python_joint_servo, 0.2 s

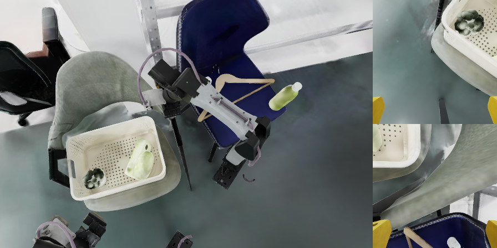R joints -1 89 97 -74 -3 -55, 349 -224 253, 41 6 -91, 75 -59 31, 85. L joints 12 77 97 -84 7 12, 272 269 299, 45 -2 -89, -2 -100 0, 94. Camera 72 18 1046, 18 -26 -95, -81 -58 0
right.servo_j([-0.011, 1.546, 1.687, -1.284, -0.057, -0.952])
right.gripper.move(0.085)
left.servo_j([0.208, 1.340, 1.691, -1.469, 0.116, 0.211])
left.gripper.move(0.094)

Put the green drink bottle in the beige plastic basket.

right.servo_j([-0.159, 1.505, 1.658, -1.354, 0.186, -0.920])
right.gripper.move(0.086)
